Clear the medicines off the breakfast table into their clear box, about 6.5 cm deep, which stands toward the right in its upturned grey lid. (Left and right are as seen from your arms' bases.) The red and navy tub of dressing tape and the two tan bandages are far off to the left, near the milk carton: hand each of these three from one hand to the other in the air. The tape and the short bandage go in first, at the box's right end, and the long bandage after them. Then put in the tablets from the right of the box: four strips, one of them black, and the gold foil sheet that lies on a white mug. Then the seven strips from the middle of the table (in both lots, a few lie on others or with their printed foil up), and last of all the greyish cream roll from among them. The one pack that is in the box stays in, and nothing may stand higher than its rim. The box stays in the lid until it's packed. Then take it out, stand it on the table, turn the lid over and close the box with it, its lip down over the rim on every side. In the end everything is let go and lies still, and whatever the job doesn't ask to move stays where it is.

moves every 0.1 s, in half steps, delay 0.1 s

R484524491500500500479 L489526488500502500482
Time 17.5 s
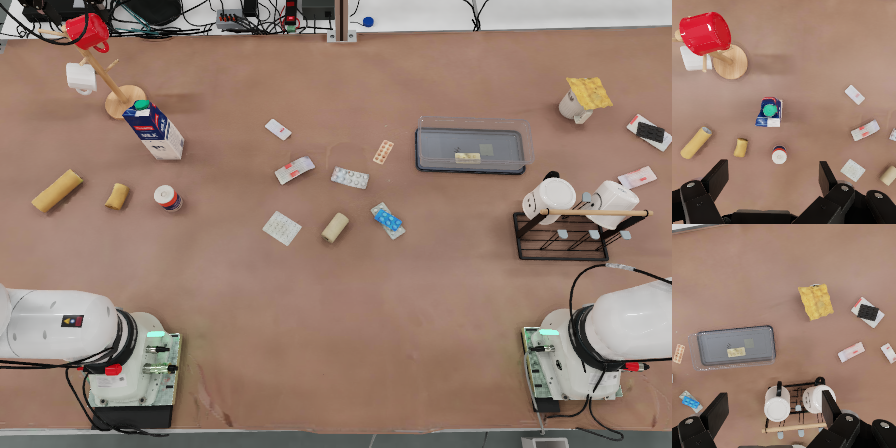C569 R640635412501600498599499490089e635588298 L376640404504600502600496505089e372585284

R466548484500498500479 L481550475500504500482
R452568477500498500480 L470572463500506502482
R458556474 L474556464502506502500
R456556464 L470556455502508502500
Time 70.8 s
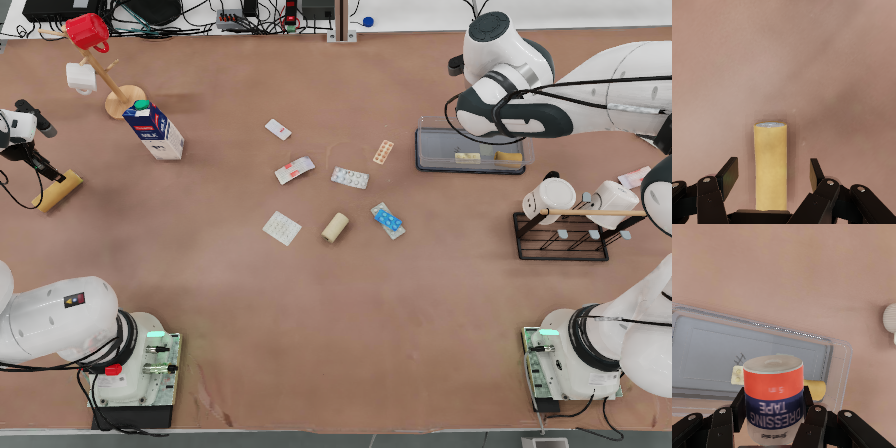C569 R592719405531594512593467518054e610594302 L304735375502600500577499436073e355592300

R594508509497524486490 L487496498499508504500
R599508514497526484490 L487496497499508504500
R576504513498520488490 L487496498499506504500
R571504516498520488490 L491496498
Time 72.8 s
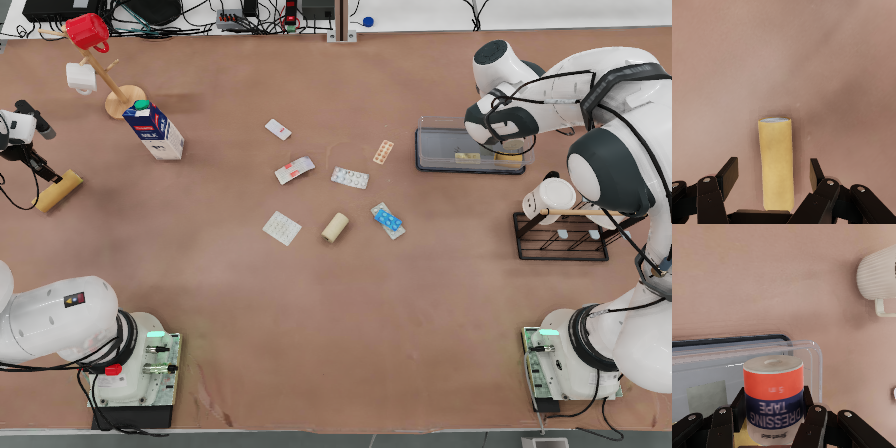C569 R619745408548588499588452498054e600609319 L302735375500600500575500433073e355593300

R495524505501504506490
R495524503501504506490
R495526503501504506490
R495524503502504508490
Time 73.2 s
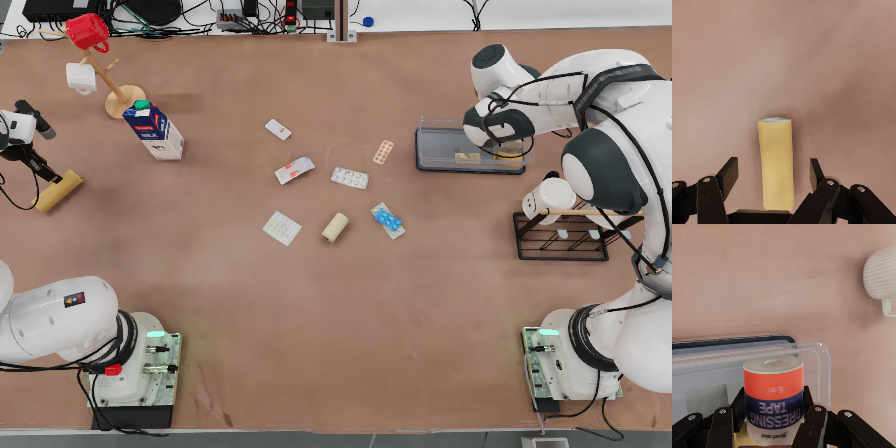C569 R619747408548588499588452498054e599610320 L302735375500600500575500433073e355593300

R495518505502504508490
R497512505501504506490
R497506505501504506490
R495504505501504506490
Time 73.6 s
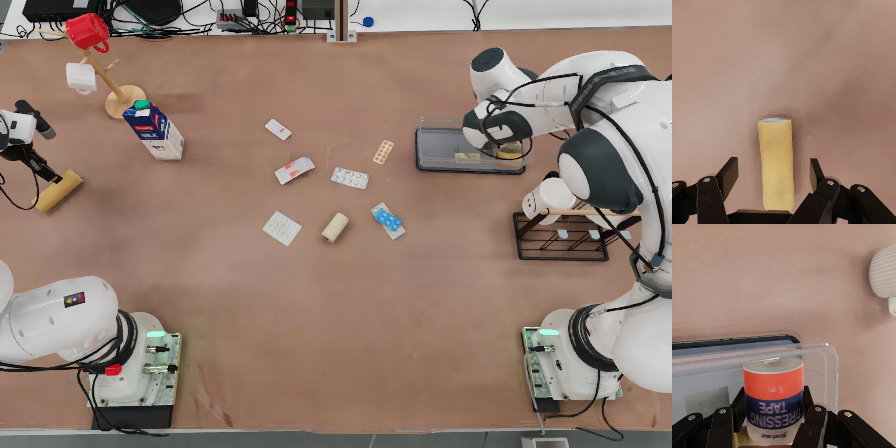C569 R619750408548588499588452498054e599611321 L302735375499600500575500433073e355593300

R495504505501504506490
R497504505
R501504504
hold
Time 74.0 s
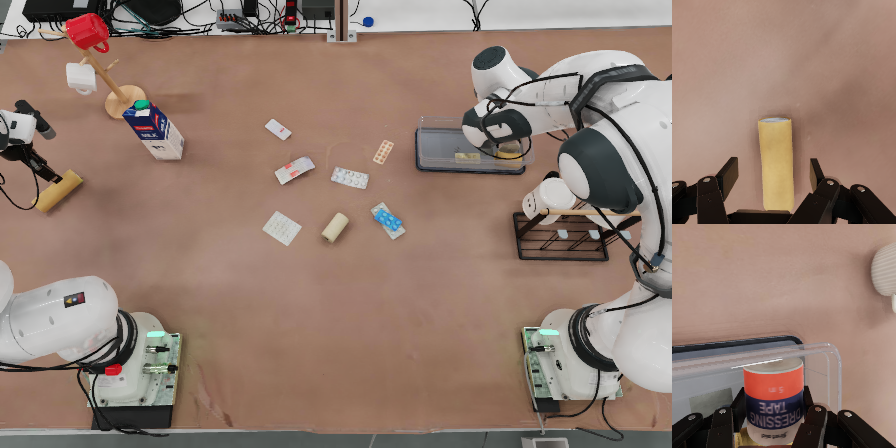C569 R619750408546589498589454496054e599611321 L302735375499600500575500433073e355593300

hold
hold
hold
hold
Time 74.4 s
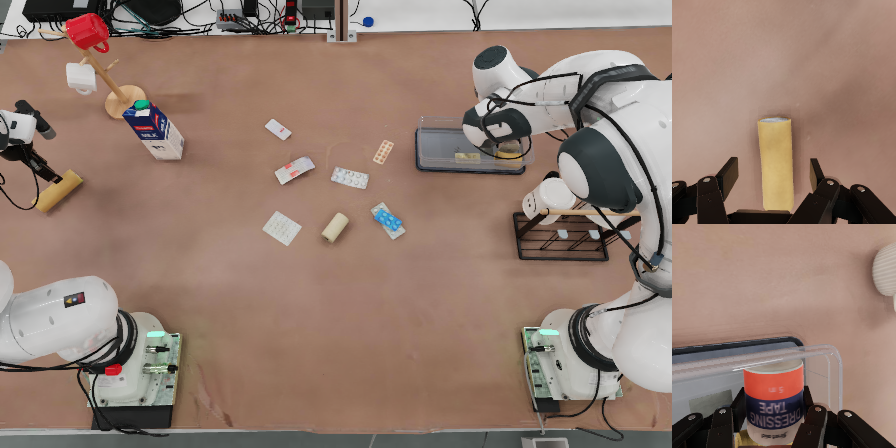C569 R619750409545589498589455496054e599611321 L302735374500600500575500433073e355593300

hold
hold
R500500500500500500514 L503524505500496500500
R500500500502500500509 L504550511500492500500
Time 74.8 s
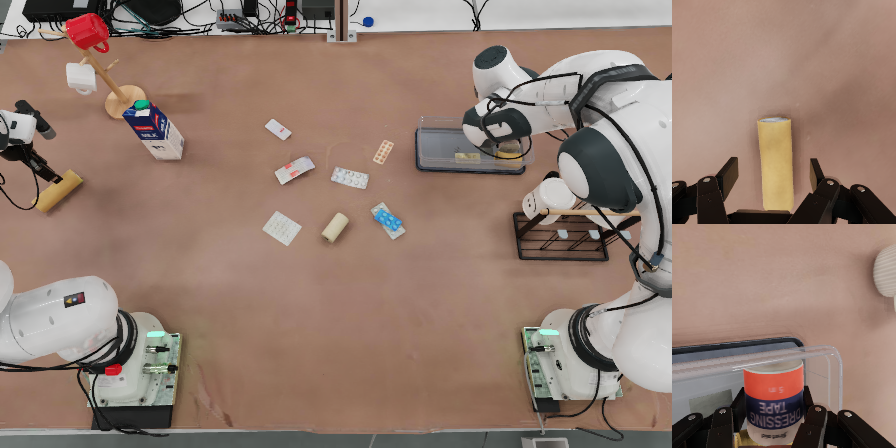C569 R619750409545589498589455497054e599611321 L302735374500600500575500433073e355593300

R500500500502500500509 L505570515500490500500
L506582521502490500500
L504582522504492499500
R501498496 L504576522504494499500
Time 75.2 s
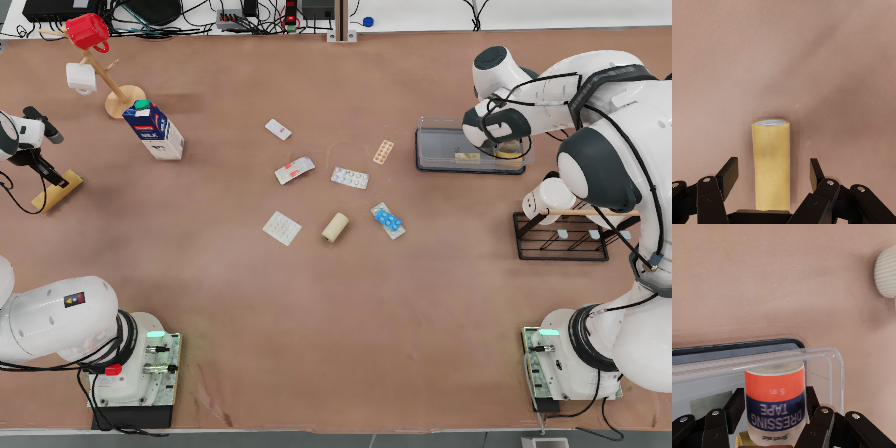C569 R619751409545589499589455497063e599612321 L303742374499600498577499436073e353595305

R501468496 L502564518506496499500
R501442496 L499554516506496499500
R499424494 L499544515506496499500
R498428488 L499530515506498499500
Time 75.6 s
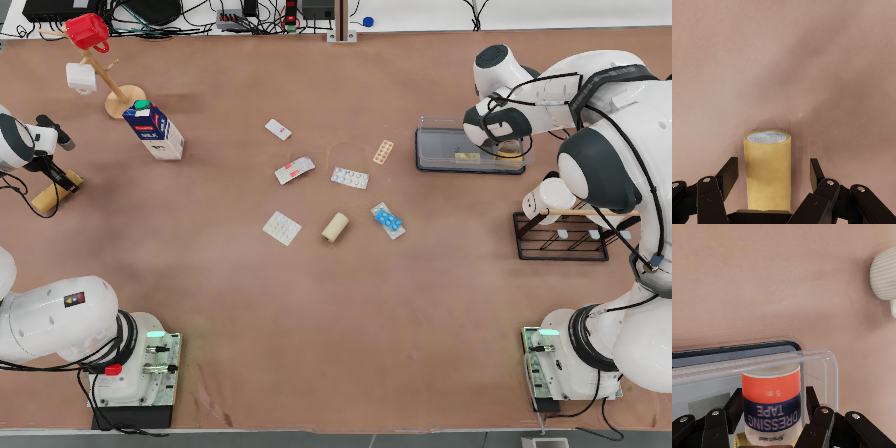C569 R619749410545589499589455496063e599611321 L303751375499600497577499437073e351600311

R499428484 L498520513506498499500
R502436481 L500512512506498499500
R506442480 L500508512506498499500
R508448480 L500506512506498499500
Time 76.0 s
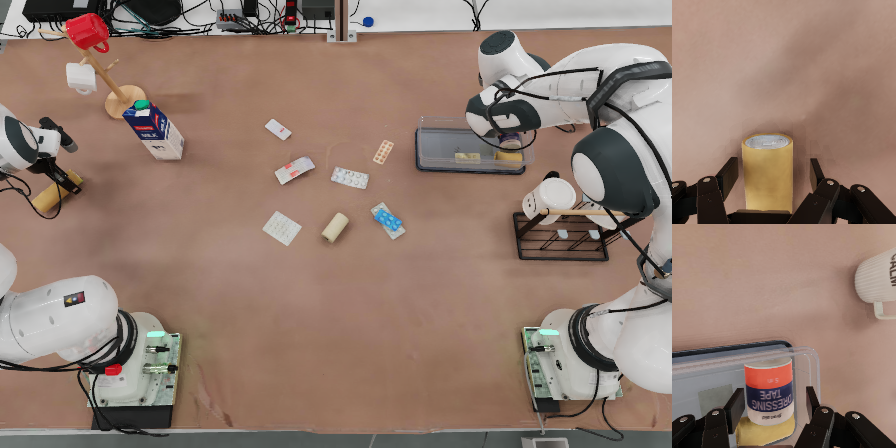C569 R618741411544590500590456495063e601607318 L303754375499600497577499437073e350601313

R508452480497496496500 L502508508
R508456480497496496500 L501506504
R508458478497496495500 L500504502
R510460478497496495500
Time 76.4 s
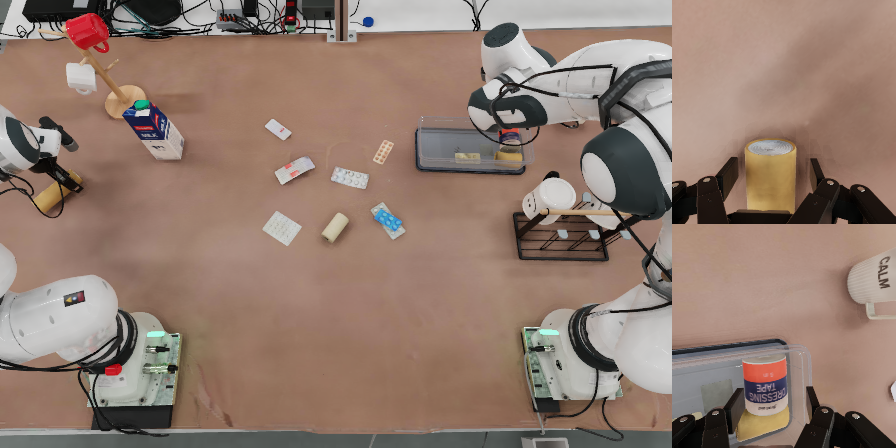C569 R618736411544590499590456495063e603605316 L303754376500600499578500438073e350602314

R510460478497498495500
R510464480
R510468482
R510474482
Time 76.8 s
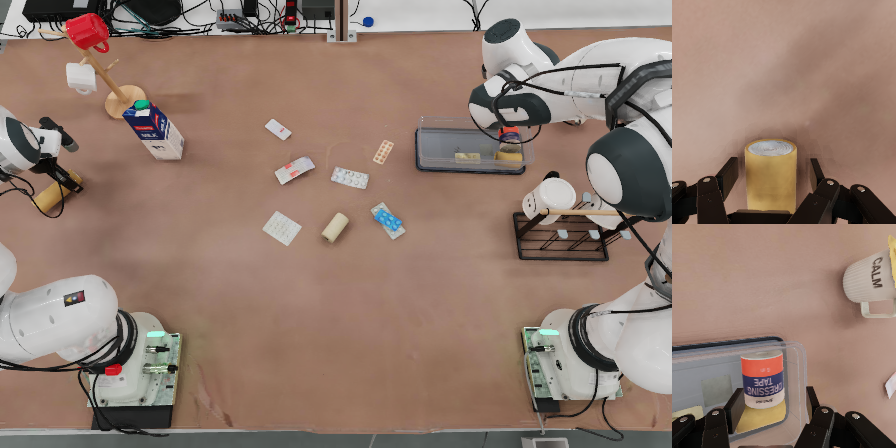C569 R617734410544590499590456495063e603604315 L303755377500600500578500437073e350602314

R511476483
R511478483497496496500
R509478484497496496500
R507482484
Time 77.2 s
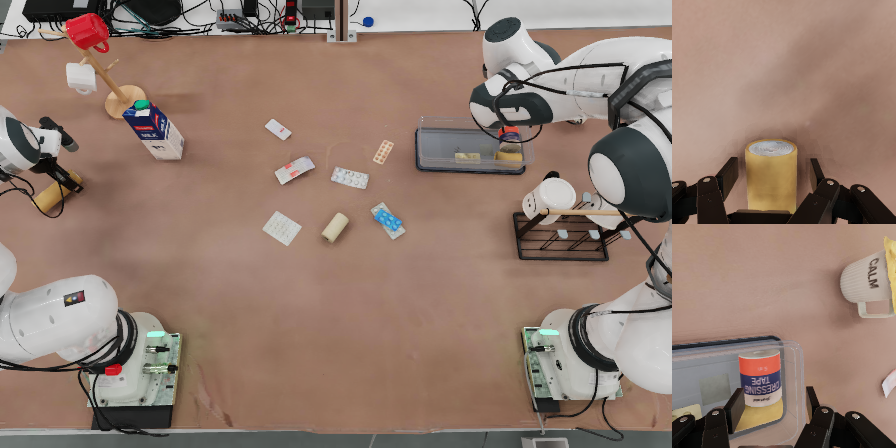C569 R618733410545589498589455495063e604603314 L303755377500600500578500437073e350602314

R503486485
R500494490
R499498494
hold
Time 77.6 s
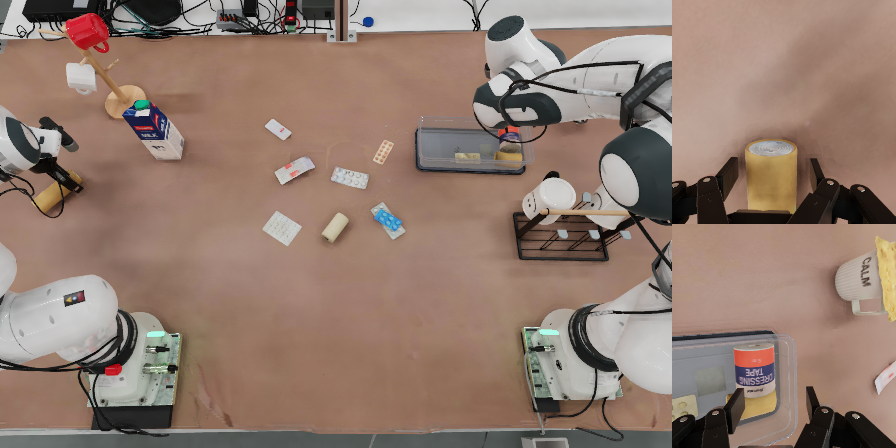C569 R619730408545589498589455497063e606601313 L303755377500600500578500437073e350602314

R498504502
R499504504
R499504504
R499504504
R499504504
R499504504
R499504504
R499504504
R499504504
R499504506
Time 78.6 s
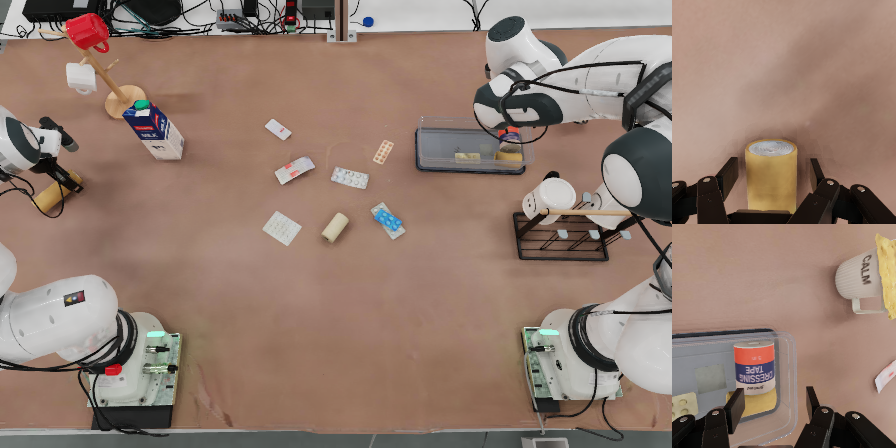C569 R619730407545589498589455497063e606601312 L303755377500600500578500437073e350602314

R501504506
R501502506
R501502506
R499500506
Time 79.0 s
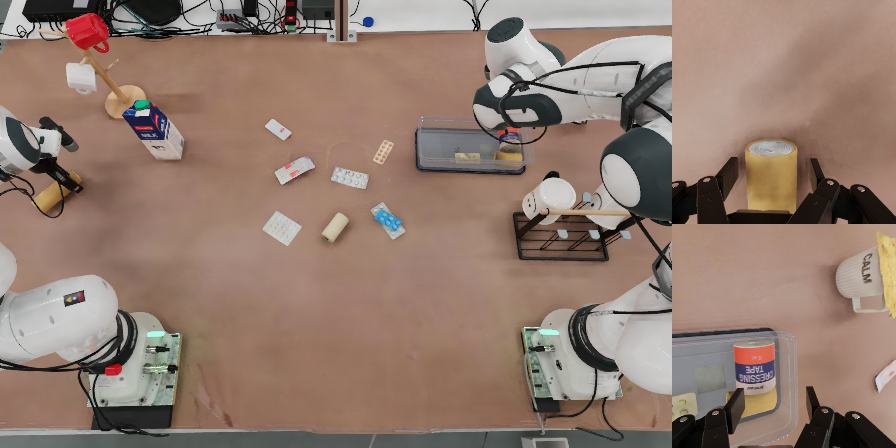C569 R619731407545589498589455497063e606601312 L303755377500600500578500437073e350602314

R500498508
R499498506 L500500498500500500460
R501500504 L500500498500500500460
L500500498500500500460
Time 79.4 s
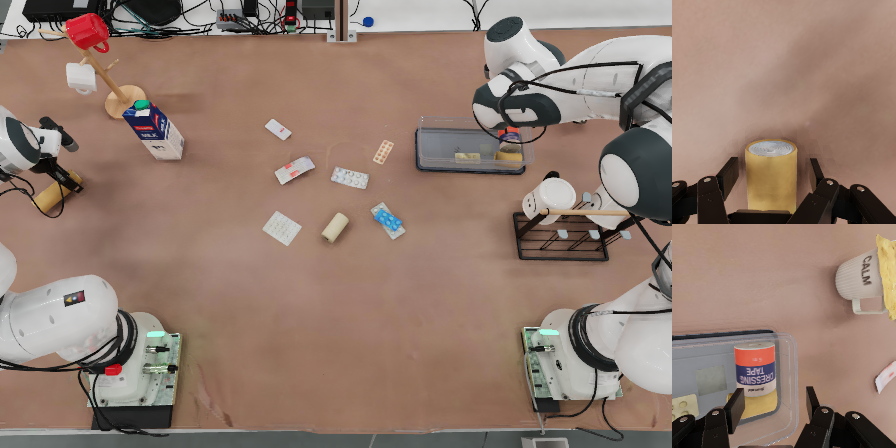C569 R619731408545589498589455497063e605601313 L303755377500600500578500437065e350602314

L500500498500500500460
L500500498500500498460
L500500498500500498460
L500500498500500498460
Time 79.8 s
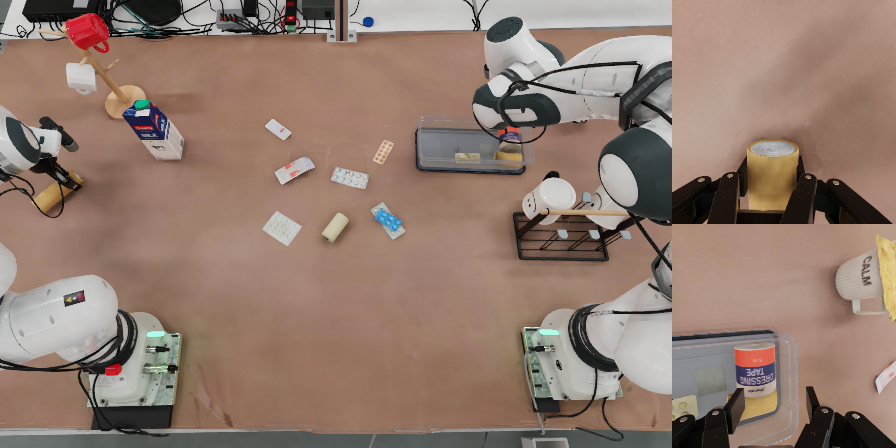C569 R619731408545589498589455497063e605601313 L303754377500600500578500437045e350602314

hold
hold
hold
hold
